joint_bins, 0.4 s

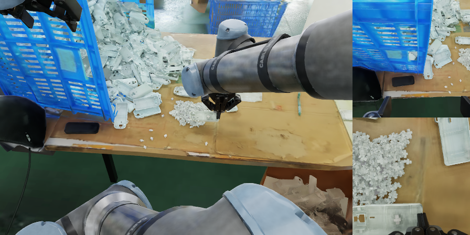R joints -58 -110 -108 -52 90 27, 539 -71 61, 0 0 -100, 9 -100 0, 2. L joints -45 -52 -109 -86 71 41, 371 308 441, 49 3 -87, 0 -100 -3, 88. Camera -119 2 714, 69 7 -72, 11 -99 1

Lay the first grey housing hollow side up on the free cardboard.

99 139 105 140 128 108 1 128 128 128 128 128 128 255
